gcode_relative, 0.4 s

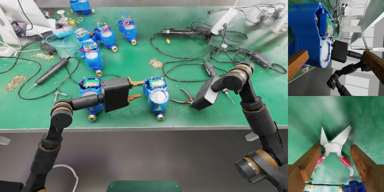R 549 -240 19, 18 25 -95, -83 56 -1, 37. L 529 19 144, 42 -88 -21, 9 -19 98, 71. Base. Head 0 55. Camera 191 0 587, 57 0 -82, 0 -100 0

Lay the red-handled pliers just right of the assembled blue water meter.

T1 G91 G1 X-4.7 Y-6.0 Z15.9 A-0.1 B0.5 C0.2 S39.2
T2 G91 G1 X-0.5 Y1.5 Z20.5 A0.0 B0.0 C0.0 S71.7
